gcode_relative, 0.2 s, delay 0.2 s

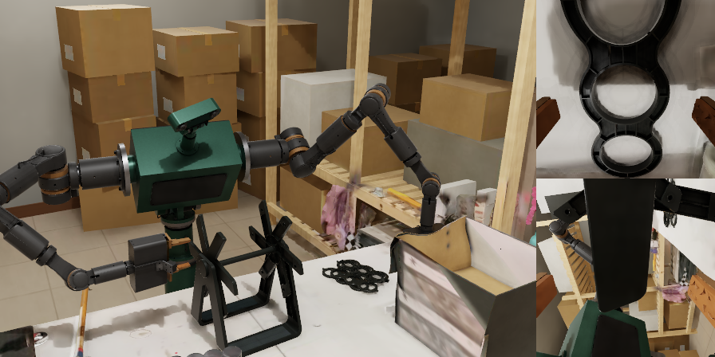R 525 -90 210, -17 98 0, -13 -2 -99, 72. L 578 642 36, -1 0 -100, -3 100 0, 72. Base. Head 19 44. Camera 1904 -376 932, -88 33 -34, 36 93 0

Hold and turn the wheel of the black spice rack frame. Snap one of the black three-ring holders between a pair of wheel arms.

T1 G91 G1 X0.3 Y6.9 Z-0.2 A-0.1 B0.1 C-0.1 S58.0
T2 G91 G1 X-0.2 Y0.6 Z-6.9 A0.0 B0.0 C0.2 S71.2
